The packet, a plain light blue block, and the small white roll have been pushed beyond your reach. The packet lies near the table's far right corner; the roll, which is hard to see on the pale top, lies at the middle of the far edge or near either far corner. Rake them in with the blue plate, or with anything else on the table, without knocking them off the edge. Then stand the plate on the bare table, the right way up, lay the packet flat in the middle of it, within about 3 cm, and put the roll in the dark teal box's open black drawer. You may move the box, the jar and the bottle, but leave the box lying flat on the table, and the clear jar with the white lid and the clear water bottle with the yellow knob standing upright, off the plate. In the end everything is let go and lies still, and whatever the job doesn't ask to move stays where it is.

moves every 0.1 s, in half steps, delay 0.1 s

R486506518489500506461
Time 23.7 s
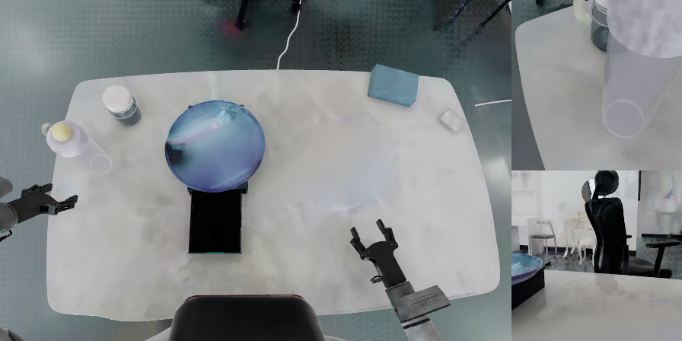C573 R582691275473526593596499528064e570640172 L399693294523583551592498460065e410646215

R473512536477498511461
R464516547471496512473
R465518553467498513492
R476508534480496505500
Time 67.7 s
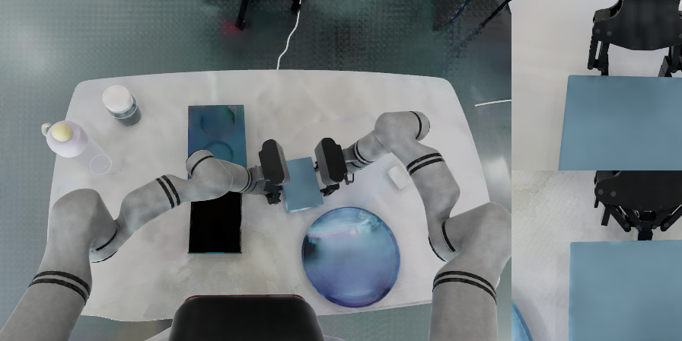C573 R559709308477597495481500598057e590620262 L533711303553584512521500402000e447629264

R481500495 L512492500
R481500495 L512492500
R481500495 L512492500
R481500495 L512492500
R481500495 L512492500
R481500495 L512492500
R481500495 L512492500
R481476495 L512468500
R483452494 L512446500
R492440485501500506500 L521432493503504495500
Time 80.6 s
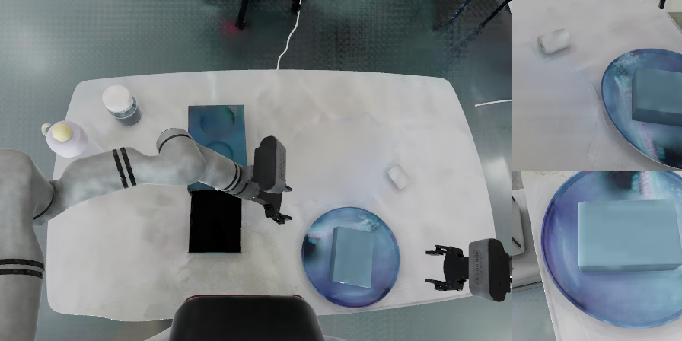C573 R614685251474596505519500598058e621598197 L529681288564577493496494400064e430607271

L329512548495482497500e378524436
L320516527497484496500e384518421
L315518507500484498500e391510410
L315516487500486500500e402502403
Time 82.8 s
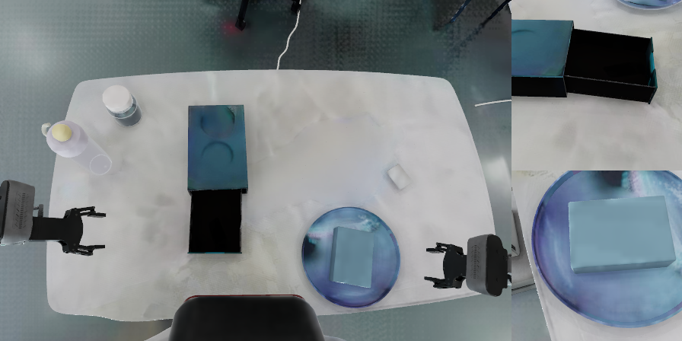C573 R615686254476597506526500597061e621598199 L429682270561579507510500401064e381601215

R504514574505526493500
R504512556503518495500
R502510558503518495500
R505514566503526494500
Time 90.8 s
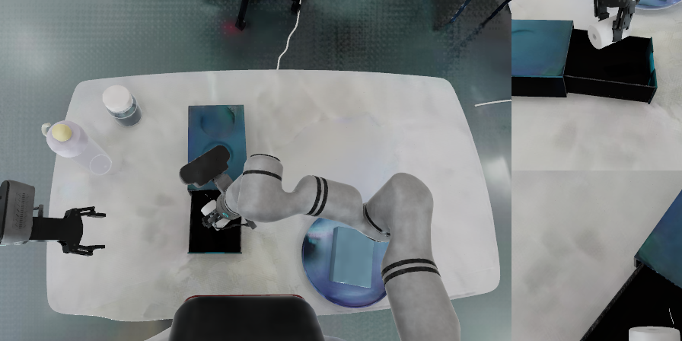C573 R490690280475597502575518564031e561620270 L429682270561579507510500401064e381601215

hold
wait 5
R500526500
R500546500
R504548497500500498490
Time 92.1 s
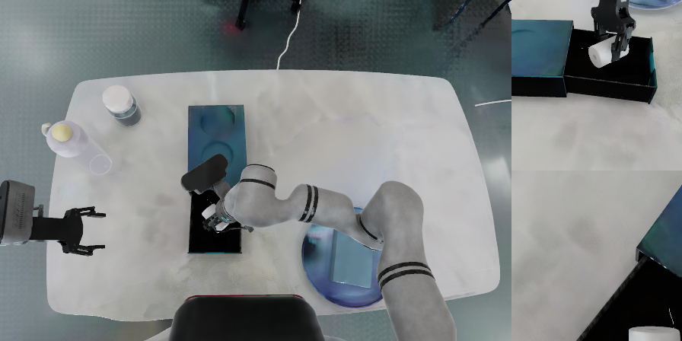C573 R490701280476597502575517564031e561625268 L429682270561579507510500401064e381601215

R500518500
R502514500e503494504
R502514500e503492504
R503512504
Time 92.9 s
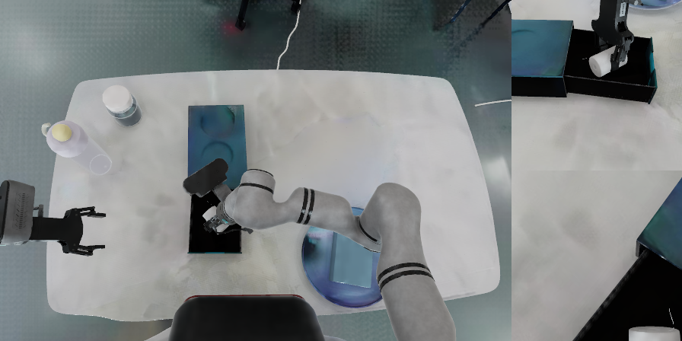C573 R490706280476597502575517564032e561626267 L429682270561579507510500401064e381601215

R500500500500500500522
R502500500500500500506
hold
hold
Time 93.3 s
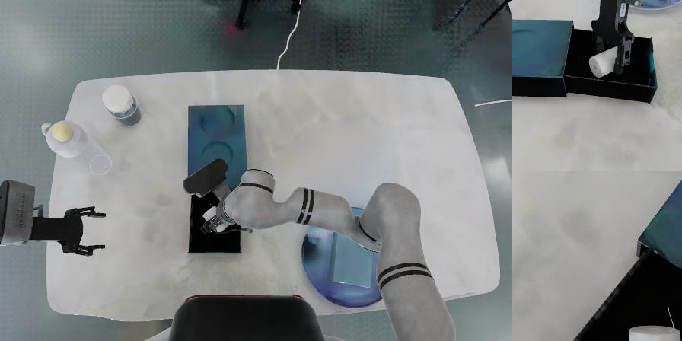C573 R490706280476597502574517565056e561625268 L429682270561579507510500401064e381601215

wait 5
R500470500
R500438500
R507410507
R521400509
R549408519
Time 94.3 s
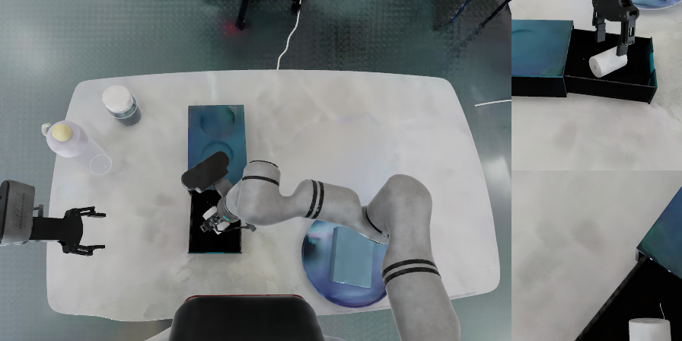C573 R491693280476597501574518565056e563620270 L429682270561579507510500401064e381601215

R572422524
R579436528
R568444525
R538468513
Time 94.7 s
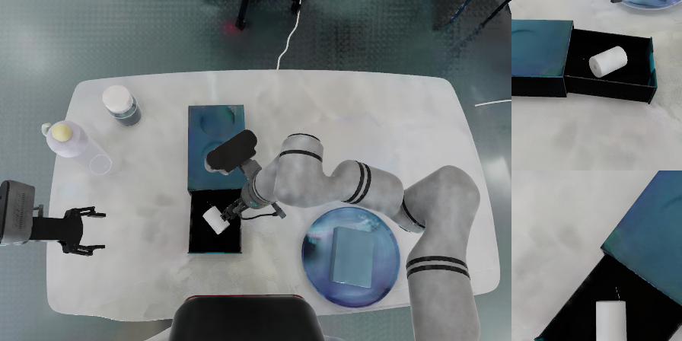C573 R504678284476597502574517565056e572612272 L429682270561579507510500401064e381601215

R513490504
hold
hold
hold
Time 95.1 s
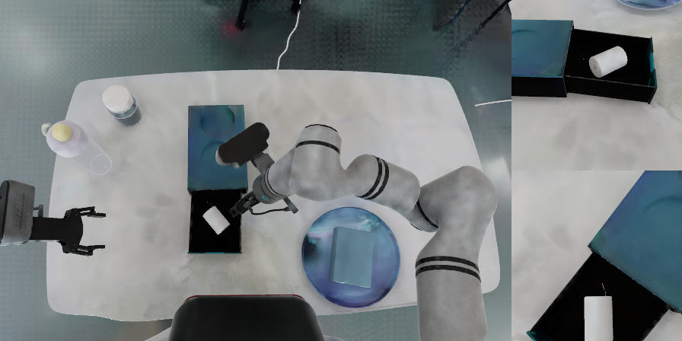C573 R507675285476597502574517565056e576610272 L429682270561579507510500401064e381601215

hold
hold
hold
hold
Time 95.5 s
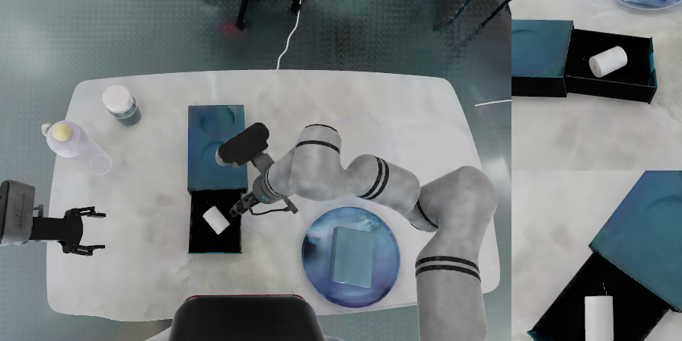C573 R507675285476597502574517565056e576610272 L429682270561579507510500401064e381601215

hold
hold
hold
hold
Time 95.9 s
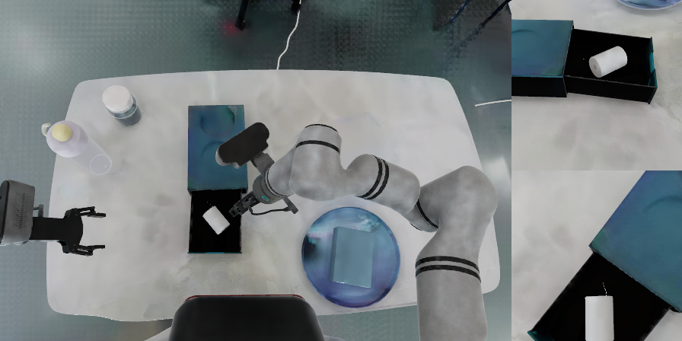C573 R507675285476597502574517565056e576610272 L429682270561579507510500401064e381601215

hold
hold
hold
hold
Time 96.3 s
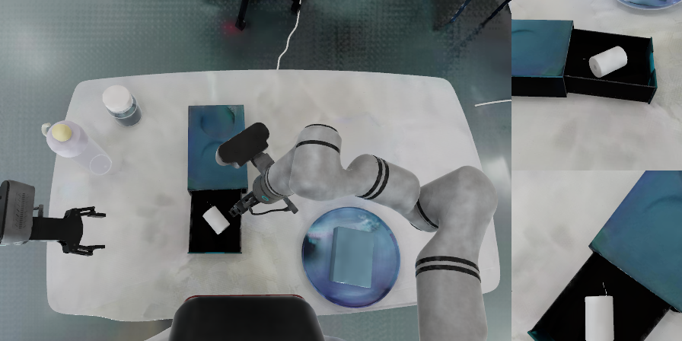C573 R507675285476597502574517565056e576610272 L429682270561579507510500401064e381601215

done
